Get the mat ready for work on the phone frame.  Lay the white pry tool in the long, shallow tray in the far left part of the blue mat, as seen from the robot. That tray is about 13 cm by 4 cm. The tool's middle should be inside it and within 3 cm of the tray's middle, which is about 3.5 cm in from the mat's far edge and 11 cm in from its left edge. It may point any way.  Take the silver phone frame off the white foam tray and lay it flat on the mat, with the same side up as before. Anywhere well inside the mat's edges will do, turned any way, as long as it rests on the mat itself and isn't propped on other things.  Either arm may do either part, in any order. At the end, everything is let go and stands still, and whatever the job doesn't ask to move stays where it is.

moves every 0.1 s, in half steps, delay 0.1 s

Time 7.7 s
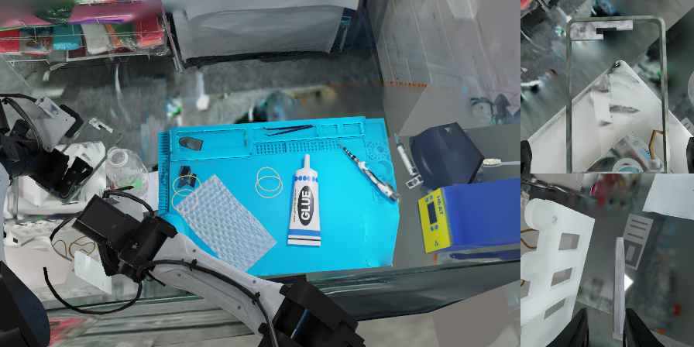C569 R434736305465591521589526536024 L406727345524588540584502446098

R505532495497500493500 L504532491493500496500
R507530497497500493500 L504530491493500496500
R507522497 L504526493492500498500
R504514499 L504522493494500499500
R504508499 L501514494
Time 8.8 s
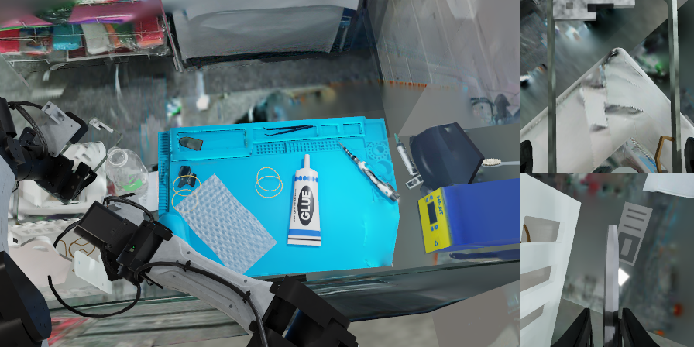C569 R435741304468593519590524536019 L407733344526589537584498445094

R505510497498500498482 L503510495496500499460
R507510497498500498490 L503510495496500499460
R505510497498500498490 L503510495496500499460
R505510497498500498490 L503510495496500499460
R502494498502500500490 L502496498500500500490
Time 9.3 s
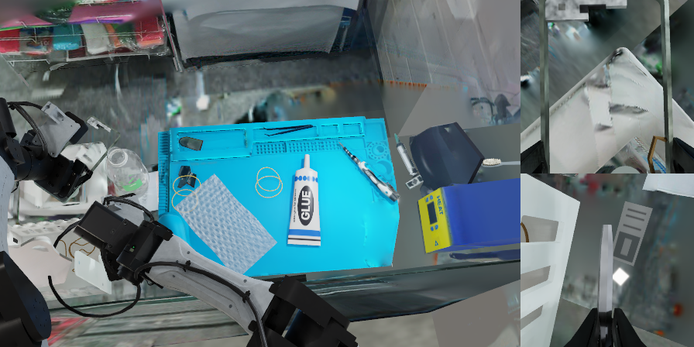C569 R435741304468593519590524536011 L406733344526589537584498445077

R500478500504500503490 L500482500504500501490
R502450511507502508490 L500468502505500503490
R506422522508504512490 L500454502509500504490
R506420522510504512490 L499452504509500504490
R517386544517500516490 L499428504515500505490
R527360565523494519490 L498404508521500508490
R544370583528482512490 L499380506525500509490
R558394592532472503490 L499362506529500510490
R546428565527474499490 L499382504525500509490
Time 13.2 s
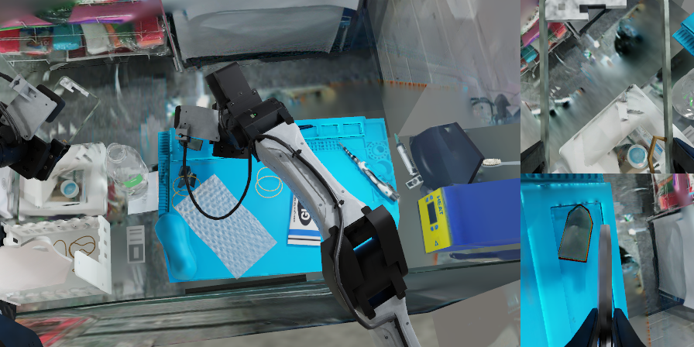C569 R474730359464586536508464593010 L406701345518581556583518447077

R509476514505500505490
R509478514505500505490
R508478512
R504480509
R499482504
R496484499
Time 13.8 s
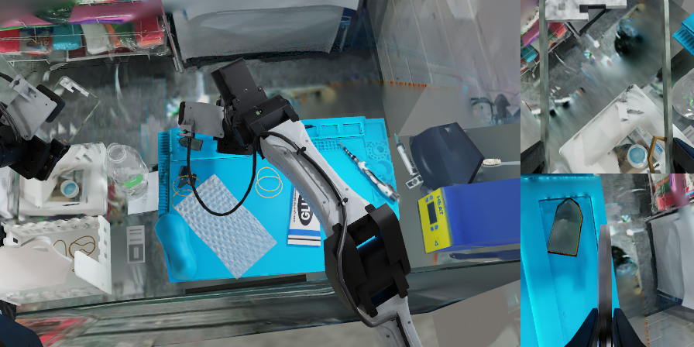C569 R475730361463585537509464593010 L406701345518581556583518447077

R498484500
R498484500
R498486498
R500486498
R500488498
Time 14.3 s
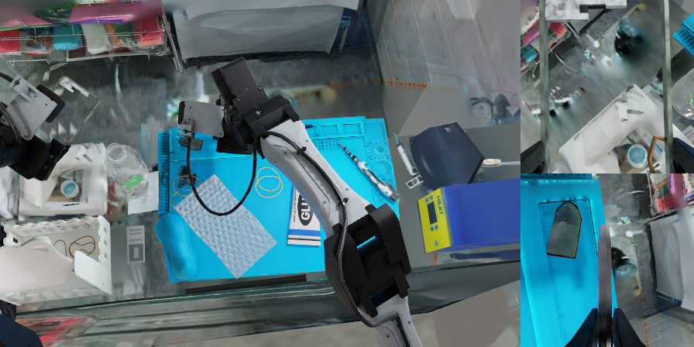C569 R475729361463585537509463592010 L406701345518581556583518447077

R500494498
R500504498
R501510496
R501510496
R501510496
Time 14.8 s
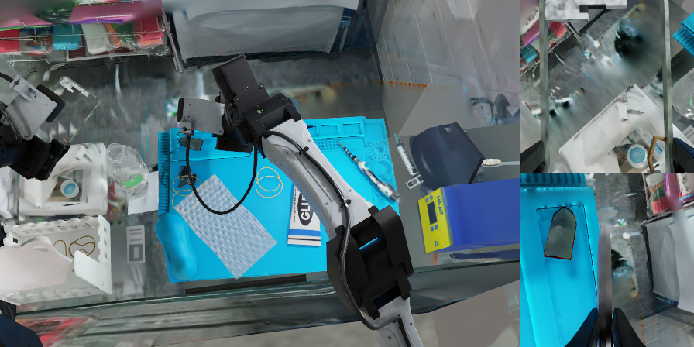C569 R475727362462584539509462592010 L406701345518581556583518447077

R500508498
R500506500
R500506500
R500506500
R500506500
R500506500
R510528500496500497490
R520552502493500494490
R521562498491500494490
R518566500489500494490
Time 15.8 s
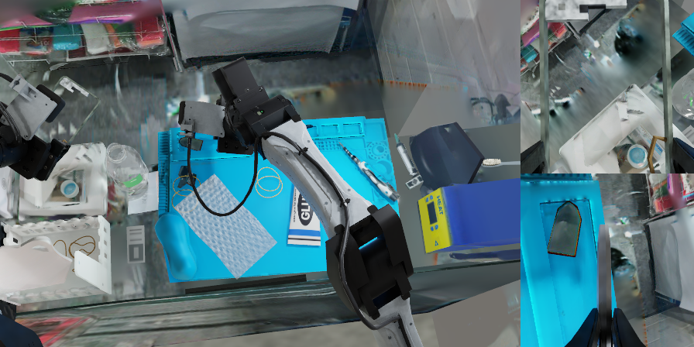C569 R476729361463585538508463592010 L406701345518581556583518447077

R513566497489500494490
R509566494489500494490
R508562493489500494490
R508558493491500496490
R505554495491500496516
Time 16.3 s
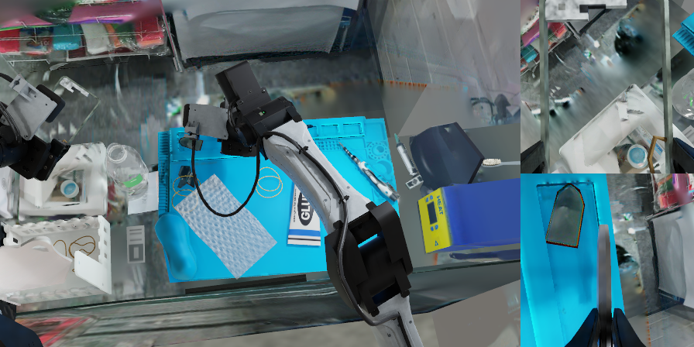C569 R477733361464586536508464593010 L406701345518581556583518447077

R505550495491500496516
R505546495493500496512
R505542497493500496500
R505540497493500496500
R505540497493500496500
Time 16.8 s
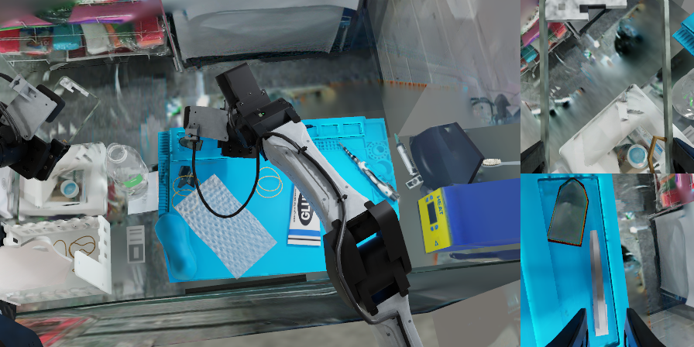C569 R477735361465587535508465593025 L406701345518581556583518447077

R509522494495500497500
R512494492
R522456484 L522502494500496498490
R534430476 L543502489499494496490
R534416476 L549494482499492496490
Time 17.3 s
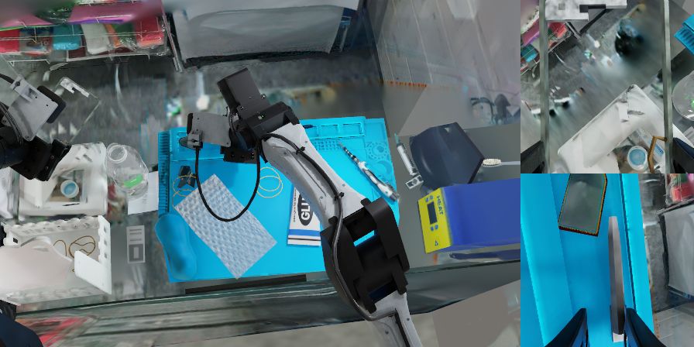C569 R479740359467589531507470595025 L407704344518581555584517448077

R544404485505506505507 L567468483505492497490
R554404485504512509507 L574456481507488497490
R568406479502516509500 L583460476505484497490
R550424488503514507500 L557466481505486497490
R551430488502516509508 L555474481503486496490
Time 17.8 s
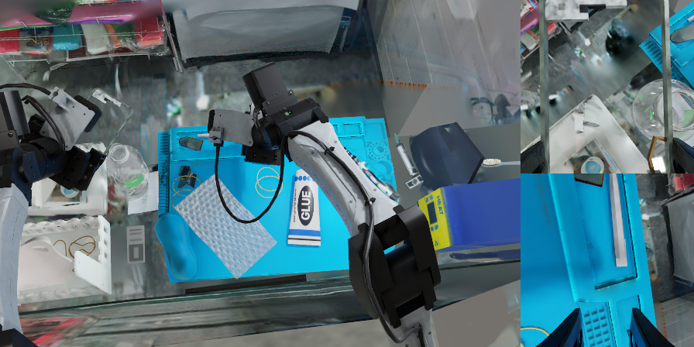C569 R490729355468590531512472595031 L422705341518582555586513451077

R559438482500520508508 L559480480503484496490
R572436478498524510500 L572480476503482496490
R555436491502520509500 L559478480502486498490
R555434491504520511508 L555480481503484496490
R561438482500520510508 L557482481503482496490
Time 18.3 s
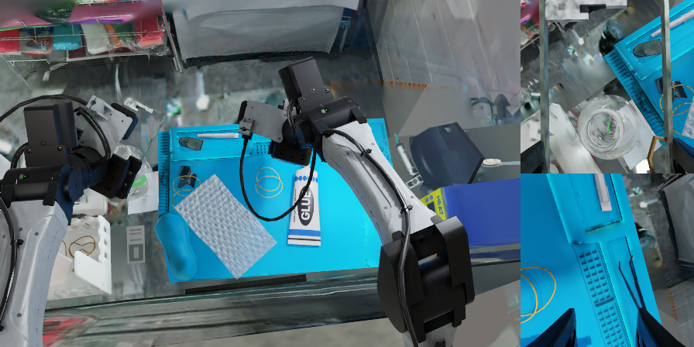C569 R503723353470590532524474594041 L436705337517582555590510457077

R572438478498524510500 L570484478503480496490
R554440487502520509500 L554480485505484497490
R554440485502520509508 L550482484505482497490
R559444480500520508508 L555490483503482496490
R571442474498522510500 L568494479503480495490
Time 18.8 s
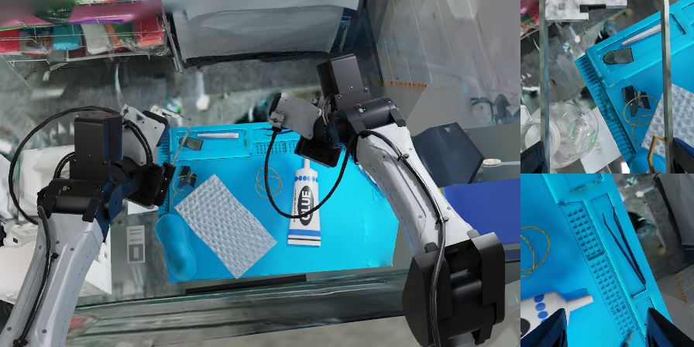C569 R515718350471590533536478591053 L449707334515582555593507464077

R557446483500518508500 L552488486505484497490
R555444483500518508508 L548488486505482497490
R557446479500520508508 L552490486505480495490
R568442477500524508500 L567496483505480495490
R555446483503520507500 L550492488505482495490
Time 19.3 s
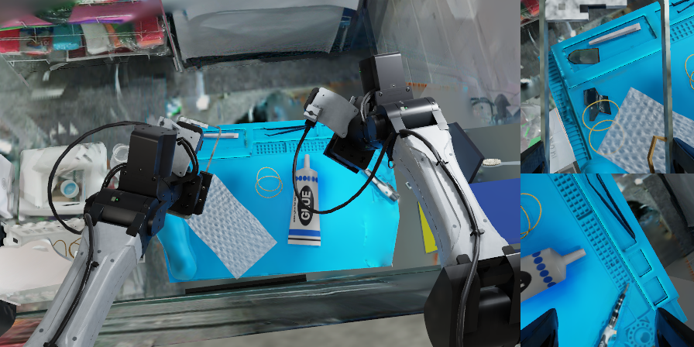C569 R529713348473590533548483586062 L463710330513583554595504471077

R553446482503518507508 L547496491505480497490
R558448477500518508508 L551504490503480496490
R570444476498522508500 L566512487501478496490
R554446485503518507500 L549516492500484498490
R550442488505518507508 L547520498498480498490
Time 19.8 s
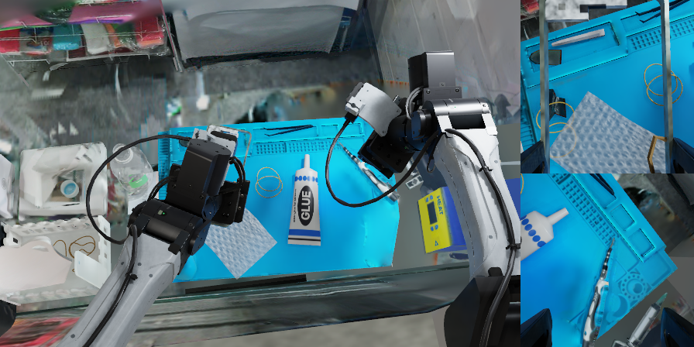C569 R543708344475591532560489580069 L477711327512582556598501478077

R556434487507520508508 L555516499501480496490
R568424488507522508500 L574514499501478496490
R554424497513518505500 L558498506503482495490
R551422500513518505508 L558488514505480495490
R557422493511518506509 L563486513505480495490
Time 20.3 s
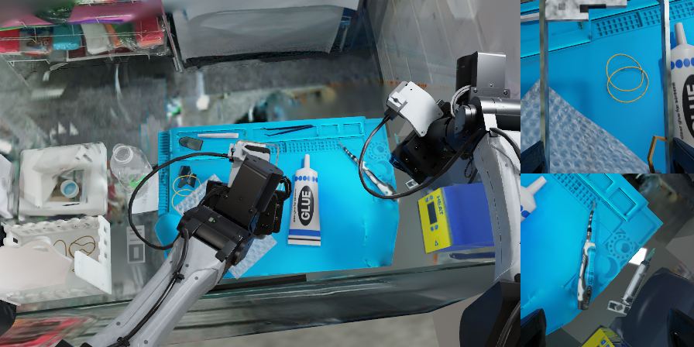C569 R556705341476592530569495572079 L490718323510584554599498486077

R569420492509522506500 L577490512505478495490
R554430497511518504500 L560492506505484495490
R549434498509516504507 L559488510505482495490
R555436493507518504507 L565484514505480495490
R569434494507522504500 L580484517506478493490
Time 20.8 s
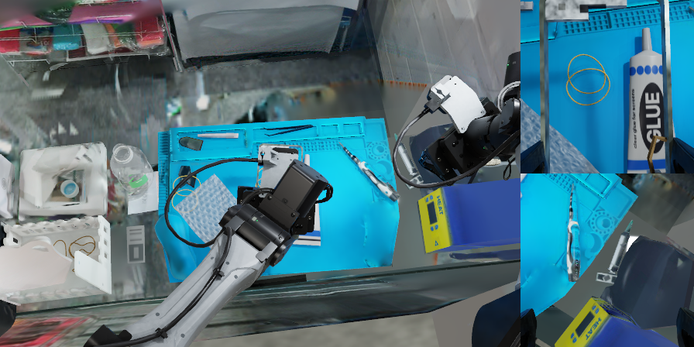C569 R569698338477592531578498563091 L503719323508584554600495495077

R554452497505518503500 L563486511505482495490
R541464500504514503505 L561486511505482495490
R535472499501512504505 L565484514505480495490
R541468498501514504500 L580484517506478493490
R535470501504512503500 L563486511505484495490
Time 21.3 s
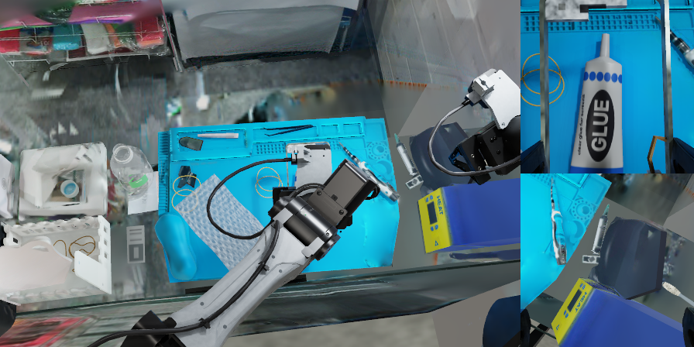C569 R579691336479592533584500554097 L518719324505585553600491504077

R517476506506506501500 L560498506505484497490
R503482507506502501500 L554504505504484499490
R499484506 L558510508504486499490
R499484506 L551512502504488501490
R499484504 L534504505504492501490
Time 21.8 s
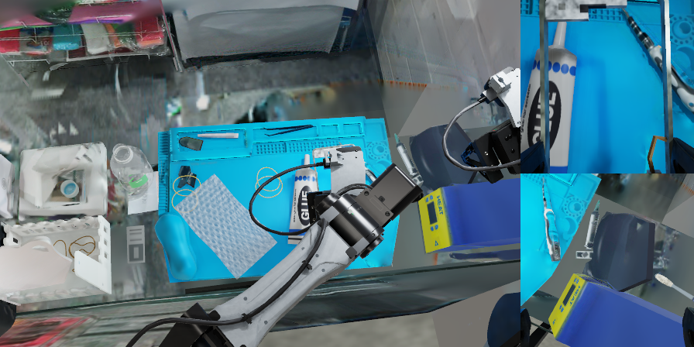C569 R583690336479592534586501551097 L530722323503586551599490511077

R499486504 L519504506506494501490
R500490502 L509506504505496503490
R500492500 L505510503505498505490
L508512502503500507490
L508512500503500507490
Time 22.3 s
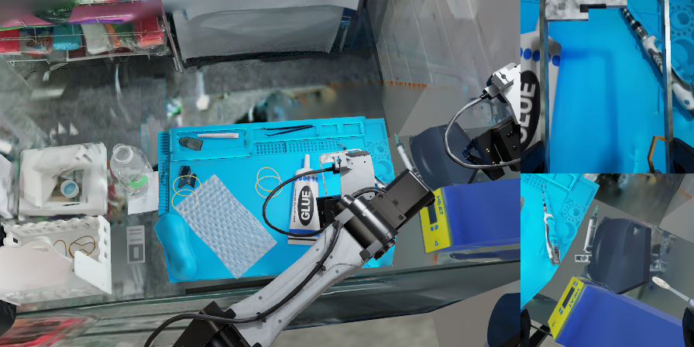C569 R583688336479591535586500551097 L533725322501586551599491514077

L508512500503500507490
L508510500503500505490
L508506502505500505490
L505500503505500505490
L503498505505500503490
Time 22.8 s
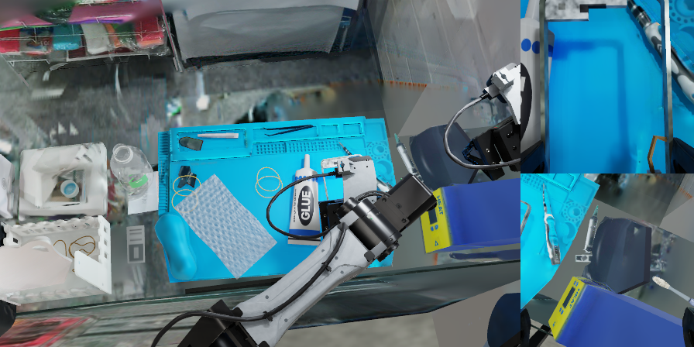C569 R583688336479591535586500551097 L534729321500587549599493513077

L503494505505500503490
L503494505505500503490
L503494505505500503490
L503494505505500503490
L503494505
L502496502
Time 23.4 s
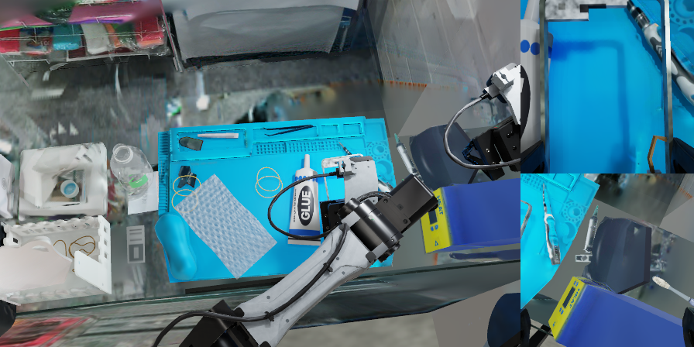C569 R583688336479591535586500551097 L535729322499586550599493513077

hold
hold
hold
hold
hold
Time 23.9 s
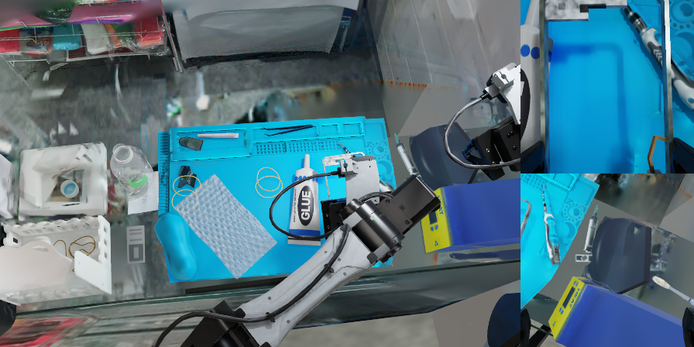C569 R583688336479591535586500551097 L535728322499586551599494513077

L507514487498502502508
L513530476497504504500
L509546475494504507500
L498562479492502511500
L488566487492498511500
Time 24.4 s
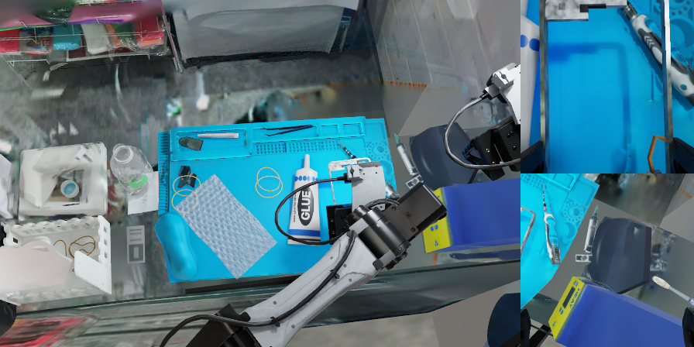C569 R583688336479591535586500551097 L537730320499586551599495511077

L483562492492498511500
L485548495492498507500
L487540495495498505500
L487534495495498505500
L487534495495498505500
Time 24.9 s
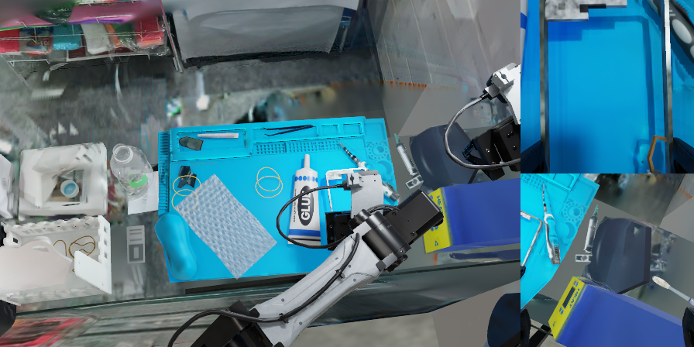C569 R583688336479591535586500551097 L537737318496587548599499511077

L487532495495498505500
L489530496495498505500
L489530496495498505500
L489528496495498503500
L491522496496498501514
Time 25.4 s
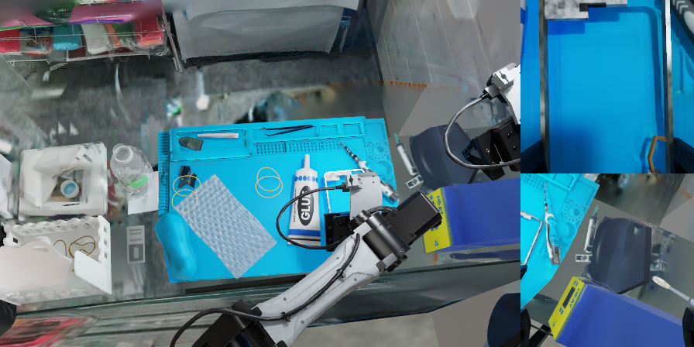C569 R583688336479591535586500551097 L536739319494587548599501511077

L491522494496498501513
L491522494495498503507
L491522494495498503500
L493516496
L493512496
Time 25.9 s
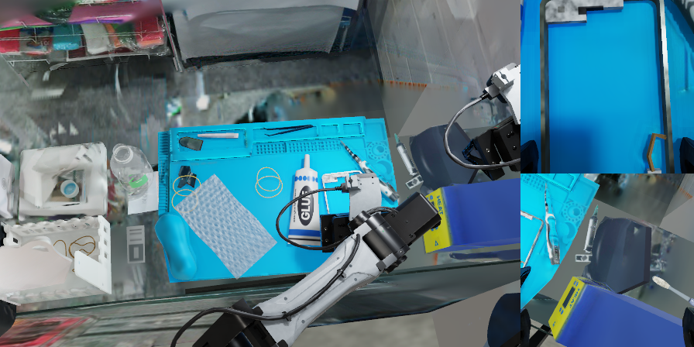C569 R583688336479591535586500551097 L536740318493588548599501511089

L495502497498500500500
L496492497498500498500
L500470500501500494500
L504448501504500491500
L507416504507500487509
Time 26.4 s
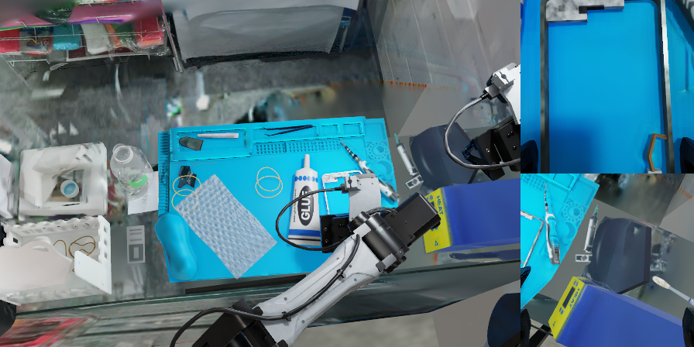C569 R583688336479591535586500551097 L536740318494587548599501512089

L509386506512502482509
L514356509516502475500
L514336509518502473500
L513346507518502473500
L509366504515502477500
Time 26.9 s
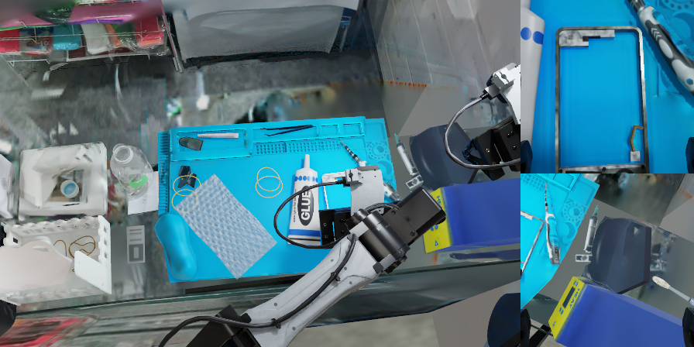C569 R583688336479591535586500551097 L537728319499585552599494512097

L506392501512502482500
L506410501510502484500
L504424501509502488500
L504430501507502487500
L504430501507502487500
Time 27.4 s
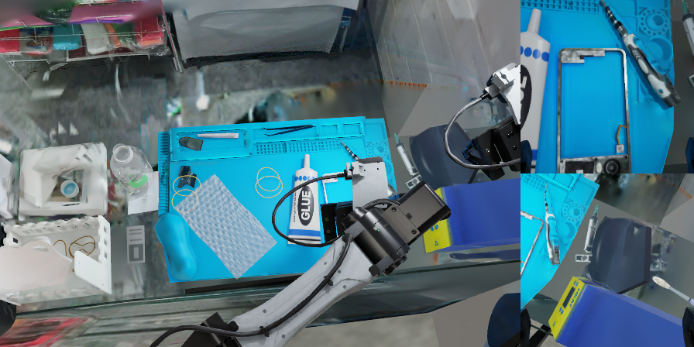C569 R583688336479591535586500551097 L537720319503583555599489511097

L504430501507502487500
L506430499507502487500
L506430499507502487500
L504438501506502489500
L504456501506502493500
L504480501
L504496501
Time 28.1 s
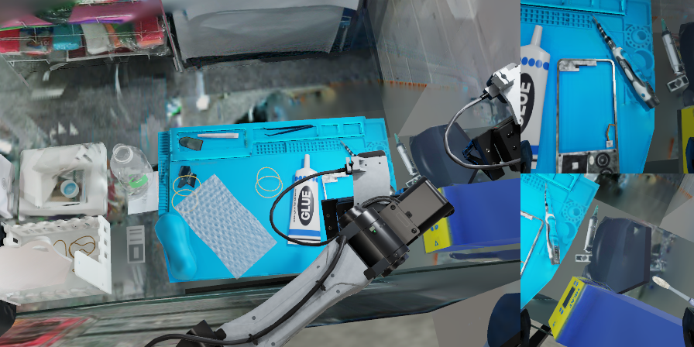C569 R583688336479591535586500551097 L538712319508581558598483511097

hold
L502504502
L500508502
L500510500
L500510500
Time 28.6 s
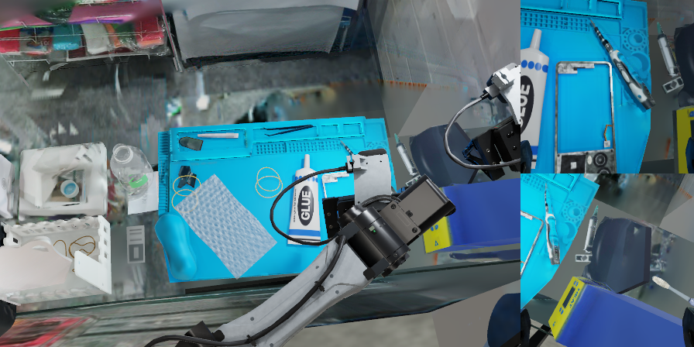C569 R583688336479591535586500551097 L538710319508581558598483510097

L500510500
L500510500
L500508500
L500508500
L500508500
L500508500
L500508500
L500508502
L500508502
L500508500
L500508500
L500508500
L500508500
L500506500
L500506500
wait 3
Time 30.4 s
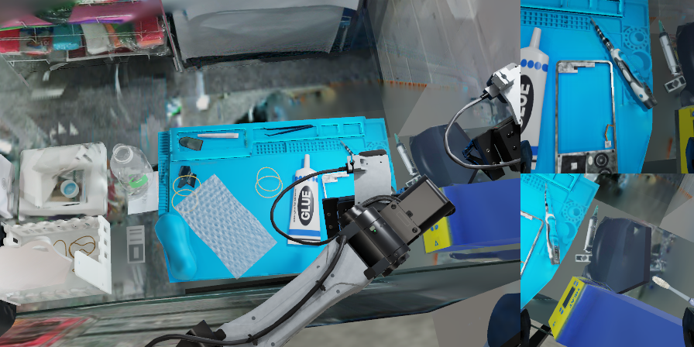C569 R583688336479591535586500551097 L538711319508581558598483510097

hold
hold
hold
hold
hold
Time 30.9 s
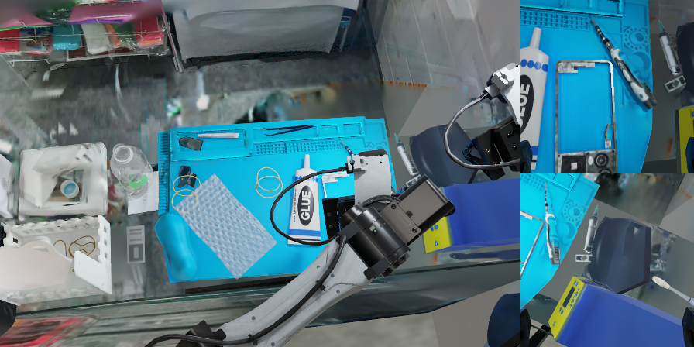C569 R583688336479591535586500551097 L538711319508581558598483510097

done
